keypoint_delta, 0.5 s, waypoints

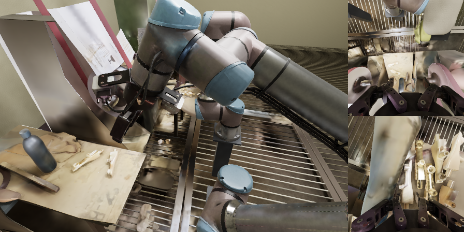R 242 726 1323, 0 100 0, 13 0 -99, 49. L -133 321 356, -46 88 10, -26 -2 -96, 87. Camera 768, -1 62 79, 100 1 0

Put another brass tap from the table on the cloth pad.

R443443391514500500451497497 L500500500499500496501500504
